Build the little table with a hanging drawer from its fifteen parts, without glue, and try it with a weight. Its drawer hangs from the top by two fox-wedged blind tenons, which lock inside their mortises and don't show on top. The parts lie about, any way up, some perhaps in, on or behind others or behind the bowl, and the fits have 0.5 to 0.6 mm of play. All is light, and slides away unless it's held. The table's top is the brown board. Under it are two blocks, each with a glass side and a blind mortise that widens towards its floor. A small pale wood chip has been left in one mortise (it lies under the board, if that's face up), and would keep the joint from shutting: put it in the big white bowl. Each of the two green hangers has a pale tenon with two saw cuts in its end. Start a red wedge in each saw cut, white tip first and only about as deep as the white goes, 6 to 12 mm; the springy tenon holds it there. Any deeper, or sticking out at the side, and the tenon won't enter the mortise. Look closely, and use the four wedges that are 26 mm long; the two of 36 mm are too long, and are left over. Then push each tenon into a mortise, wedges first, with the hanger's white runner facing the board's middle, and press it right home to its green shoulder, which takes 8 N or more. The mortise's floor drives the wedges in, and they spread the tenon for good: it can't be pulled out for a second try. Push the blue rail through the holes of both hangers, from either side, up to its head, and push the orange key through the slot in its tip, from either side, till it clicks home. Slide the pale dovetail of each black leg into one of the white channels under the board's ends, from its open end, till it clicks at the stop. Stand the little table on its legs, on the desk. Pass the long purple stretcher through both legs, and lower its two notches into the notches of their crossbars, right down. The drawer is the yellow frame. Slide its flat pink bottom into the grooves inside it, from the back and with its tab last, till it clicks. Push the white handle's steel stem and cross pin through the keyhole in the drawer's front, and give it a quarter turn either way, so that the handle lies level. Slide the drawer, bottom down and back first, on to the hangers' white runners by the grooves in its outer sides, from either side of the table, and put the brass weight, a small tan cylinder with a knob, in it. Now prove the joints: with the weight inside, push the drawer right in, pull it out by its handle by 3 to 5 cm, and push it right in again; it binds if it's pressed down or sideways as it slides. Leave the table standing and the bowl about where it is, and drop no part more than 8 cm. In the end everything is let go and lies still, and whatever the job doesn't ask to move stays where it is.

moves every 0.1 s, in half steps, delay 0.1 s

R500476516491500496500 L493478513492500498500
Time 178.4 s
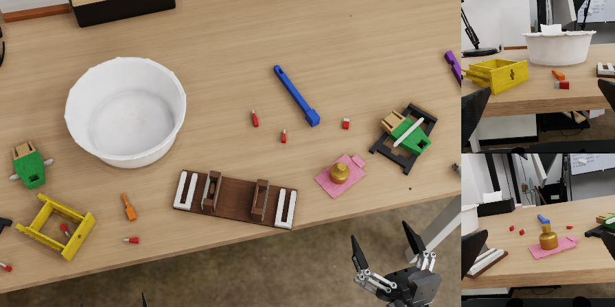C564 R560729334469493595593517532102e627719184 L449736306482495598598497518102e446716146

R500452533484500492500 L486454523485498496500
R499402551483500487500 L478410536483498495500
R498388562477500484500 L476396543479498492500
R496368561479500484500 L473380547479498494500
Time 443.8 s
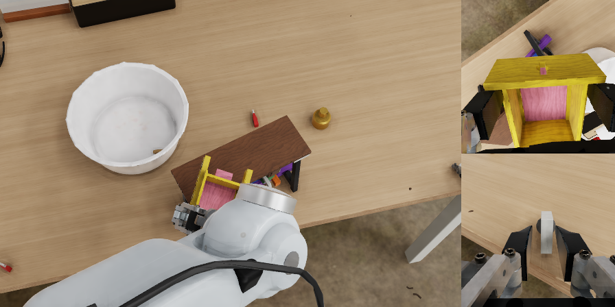C564 R609746366439543567574501567024e664655246 L491700322485590541405474520076e443588241

R504502501502502501476
R504502501502502501476
R502502501500500500486
R502502501498500499490
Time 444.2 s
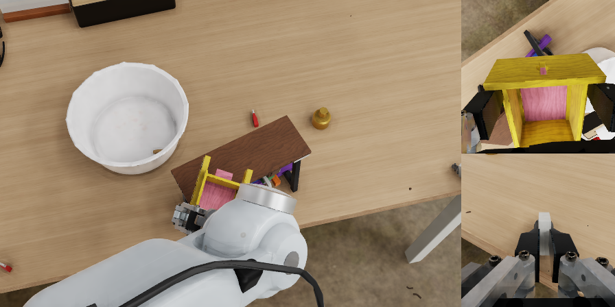C564 R609746366439542567574500567010e664655247 L491700322485590541405474520076e443588241

R502502501500500500490
R502502499500500500490
hold
hold
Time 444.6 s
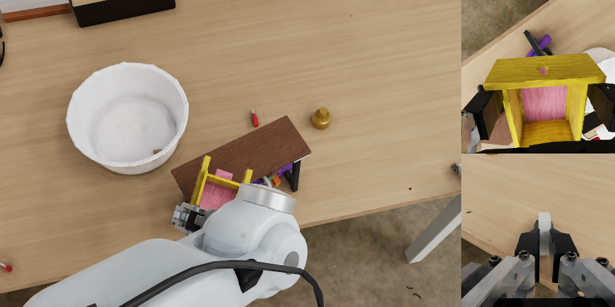C564 R609746367439542567574500567010e664655246 L491700322485590541405474520076e443588241

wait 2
R498472499 L481502508500482492490
R496442499 L463502515498464483490
R460416494509496504490 L454486540502444476490
R419402493519492507490 L459472560506432470490
R399410484518490509490 L474466574509430467490e480528522
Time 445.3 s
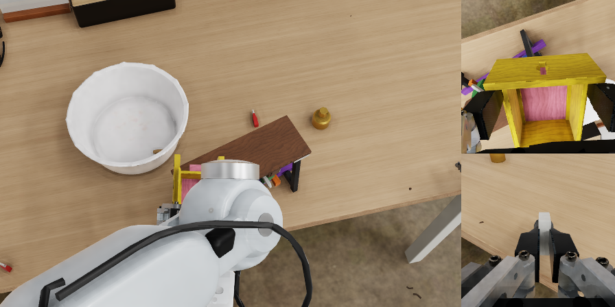C564 R607739364439542567574500568010e666657238 L485699325486592536401488490076e441590242

R395414481518490509490 L490468578511428466490e481536532
R396418477518490509490 L520480572509432465490
R395418474518490509490 L540484567511434468490
R395418476518488509490e500492500 L550488546509442473490
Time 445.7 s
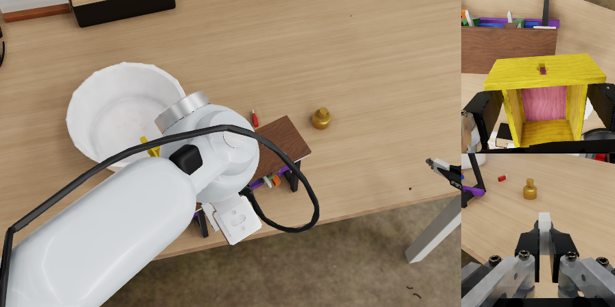C564 R588725359433533567570496572010e666658233 L486695339490593535420513441076e440595248

R395418474518488509490e500488508 L551488528506452477490e510526534
R395434468516488508490 L543490511505464483490e500524525
R393438466516488508490 L537492501502474486490
R391440467516488508490 L520494501502486494490
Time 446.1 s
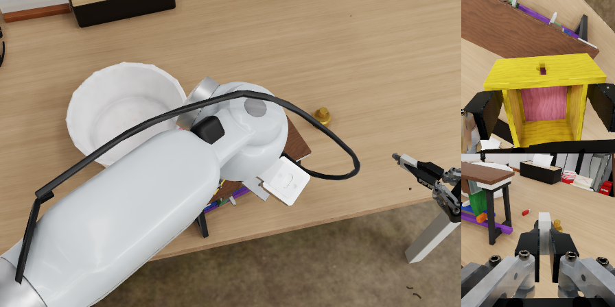C564 R568712354428521566565490575010e666657235 L495693343492593536447526420075e443598254

R389442465516488508490 L507496504
R388450462516488508490 L501498504
R388456460516488508490 L499496504e488512505
R387462460514486508490 L499496504e486514505
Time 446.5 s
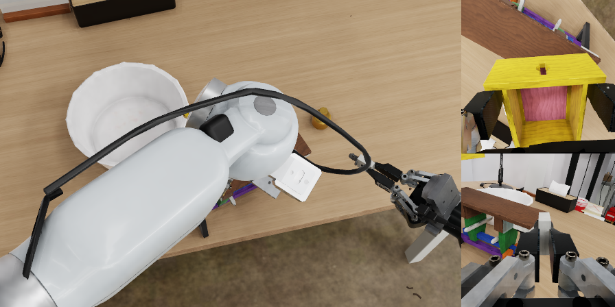C564 R547701348423510563561484578010e664656243 L497693343491593536450527418075e443599255

R387462460514486508490 L501498502
R388462460516488508490
R391464459516488508490e467516578
R403468462513488507490e468524566
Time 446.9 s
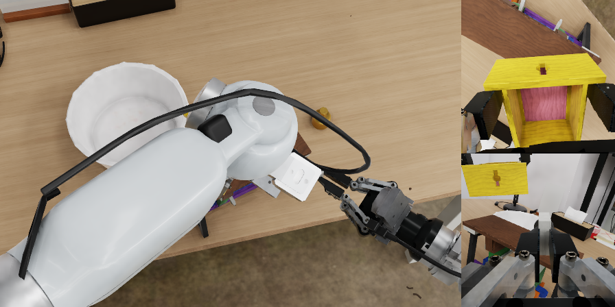C564 R526695342418500557556477580010e659654259 L497693343492593536450527418075e442600255

R415468469510490509490
R434474474509492506490
R448478478507494506490
R472484488503496505490 Le491510502
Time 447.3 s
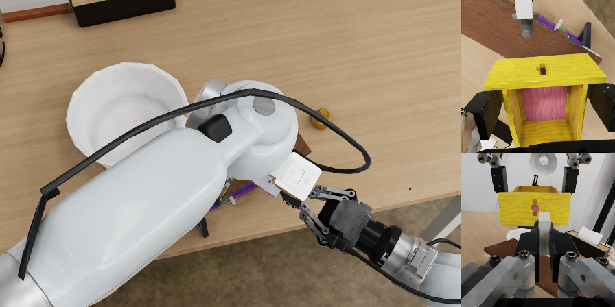C564 R511690337415493552552473581010e653657270 L497693344492593536450527418075e442600255

R488490491 Le491508502
R499492498
R499492498
R499492498
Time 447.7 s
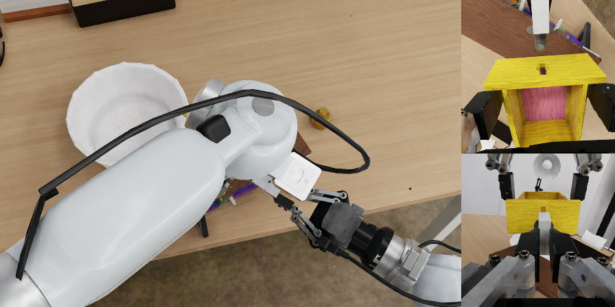C564 R508690336414492551551473582010e652658273 L497693343492593536450527418075e441601256

R499492498
R498494499
R498496499
hold
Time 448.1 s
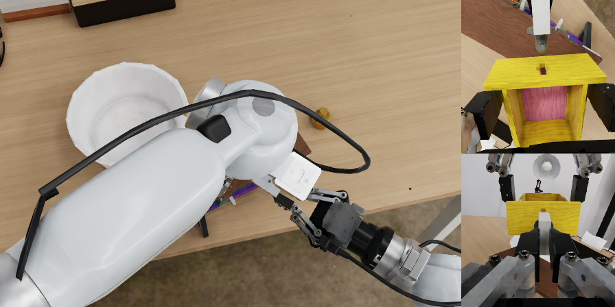C564 R508689336414492551551473582010e651658273 L497693344492593536450527418075e441601256

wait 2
R491498504
R483498508501498498490
R488500507
R496498509
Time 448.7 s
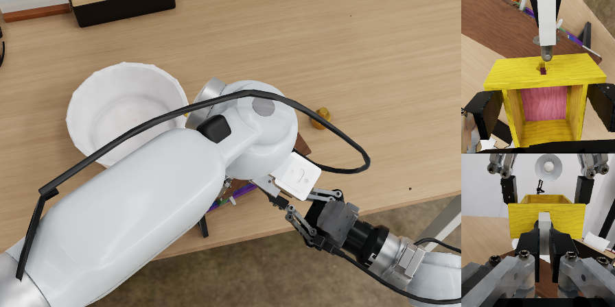C564 R506689336414492550550474582010e650658274 L497693344492593536450527418075e441601256

R498496506
R500496506
R501494504
R501494504
R501494504
R501496502
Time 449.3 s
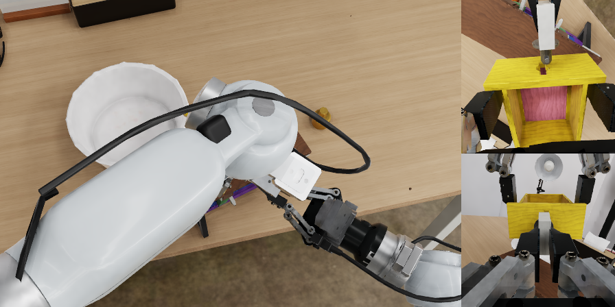C564 R506689336414492550550473582010e650658275 L497693344492593536450527418075e441601256

hold
hold
hold
hold
hold
R499500502
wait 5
R498498501
R495498503
R495500503
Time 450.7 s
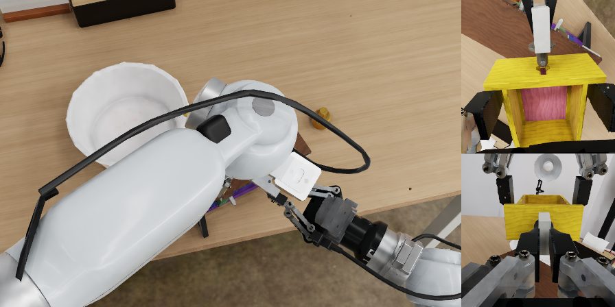C564 R505689337414492550550473582010e650658275 L497693344492593536450527418075e441601256

R495500503
R495500505
R495500505
R497500503
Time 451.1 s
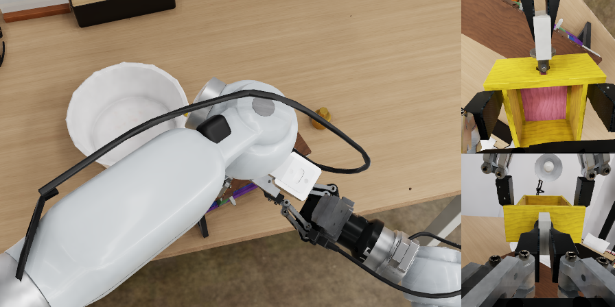C564 R504689338414492550550473582010e649658276 L497693344492593536450527418075e441601256

hold
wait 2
R495500503
R490500506
R493500504
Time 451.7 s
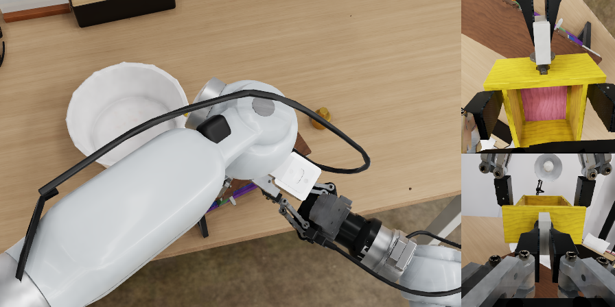C564 R503689338414492550550473582010e648658277 L497693344492593536450527418075e441601256

R493498504
R488498507
R491500504
R498500501
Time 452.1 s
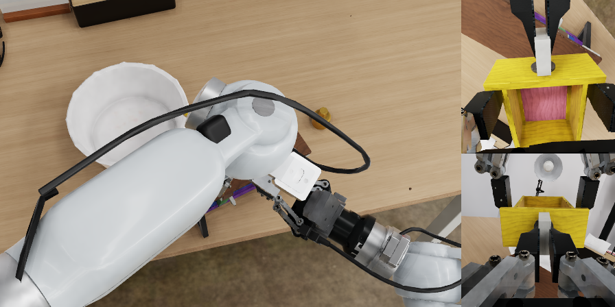C564 R502688339414492550550473582010e647658279 L497693344491593536450527418075e441601256

hold
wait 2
R500500500512500493490
R500500500526502486490
R500500500534504480490
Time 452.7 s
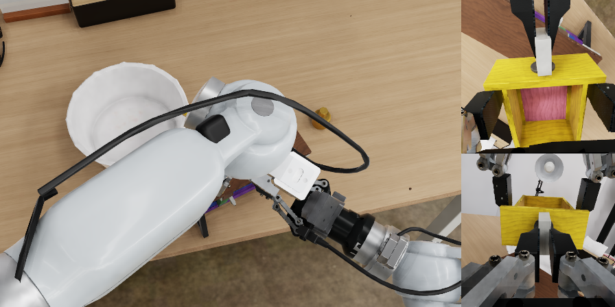C564 R501688339414492550550466580010e646658280 L497693344491593536450527418075e441601256

R498500499540504475490
R498500499544504474490
R498500499545502472490
R500500500545502472490
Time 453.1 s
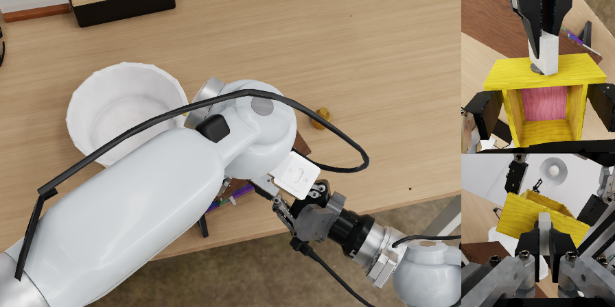C564 R501689339414492550542435563010e646657280 L497693344491593536451527418075e441601256

R500500500546504473490e503504497
R500500500546504473490e502506499
R501500498544504474490
R501500498544504474490
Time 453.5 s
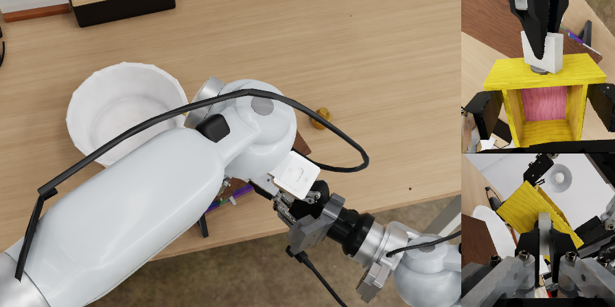C564 R501689339413493549527410534010e646656280 L497693344491593536450528418075e441601256

R500500500544504474490
R498500499544502474490
R498500499542502474490
R498500499537502477490
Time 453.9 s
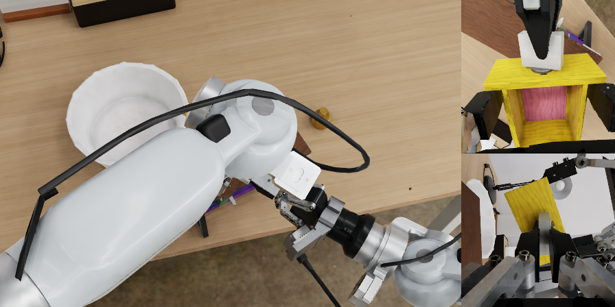C564 R501689339413493549508400501010e646655280 L497693344491593536450528418075e441601256

R498500499534502480490e500500500
R498500499526502486490e500504500
R501500498517502490490
R501500498512502493490
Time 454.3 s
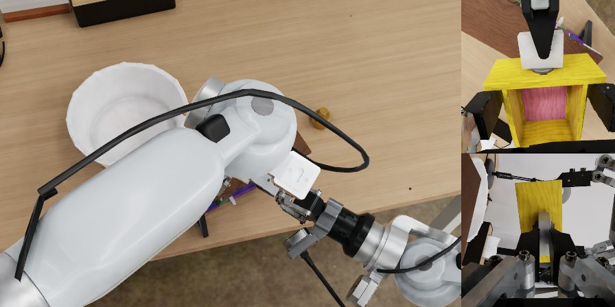C564 R501689339413494549495403478010e645654281 L497692344491593536450528418075e441601256

R498500499508500494490
R498500499
hold
hold
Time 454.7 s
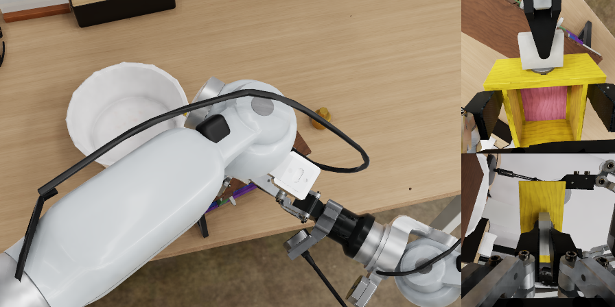C564 R501689339413494549492404474010e645653281 L497693344491593536450528418075e441601256

hold
R500498500502500501514
R500498500502500501509
R498500499500500500506
L492496506
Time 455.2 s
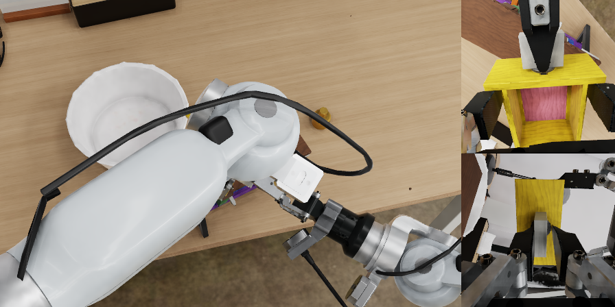C564 R501689339413494549492404473018e645653281 L498693343492593535450527418075e441601256

L492496506
L495496505
R524502486 L495498505
R547504471 L495498503
R551504470 L497498503
